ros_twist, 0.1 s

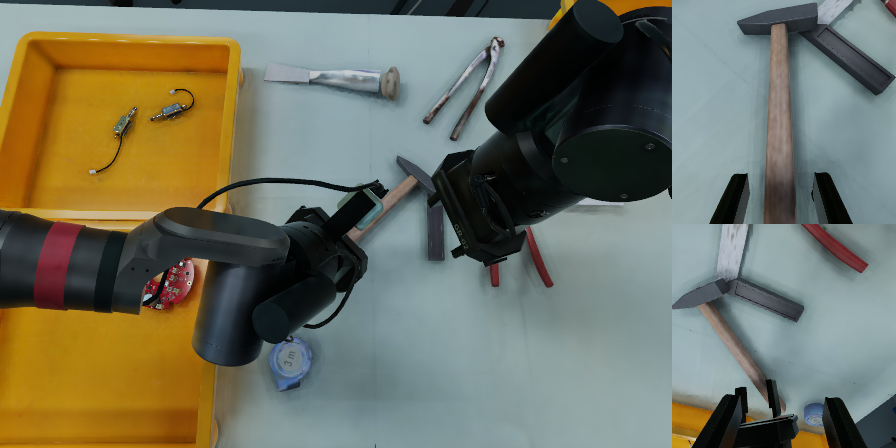R 281 -118 142, -7 19 -98, -93 -36 0, 54. L 289 6 36, 39 -41 -83, -74 -68 -1, 45. Camera 142 34 612, 29 -3 -96, 0 -100 3

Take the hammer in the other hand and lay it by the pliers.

right_twist: {linear: {x: 0.000, y: 0.000, z: 0.000}, angular: {x: 0.00, y: 0.00, z: 0.00}}
right_gripper: {position: 0.054}
left_twist: {linear: {x: 0.005, y: 0.003, z: -0.009}, angular: {x: 0.00, y: 0.00, z: 0.00}}
left_gripper: {position: 0.046}
